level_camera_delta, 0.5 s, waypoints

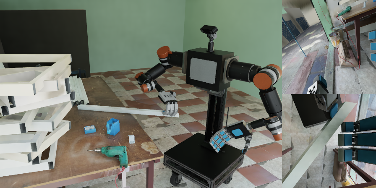R 238 814 1785, -10 99 12, 17 -10 98, 12, tips -99 -67 135, -93 -101 130, -58 -101 111, -32 -116 106. L 585 858 1342, -41 39 -83, -87 9 48, 145, tips -104 36 147, -157 205 127, -127 222 126, -95 235 127. Base. Head -22 36. Camera 856, 0 34 94, 100 0 0

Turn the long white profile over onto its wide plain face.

R500502500502504495499t500500500i500501500m500500500r500500500 L500500500500500500499t500500500i500500500m500500500r500500500 B500500500 E500500
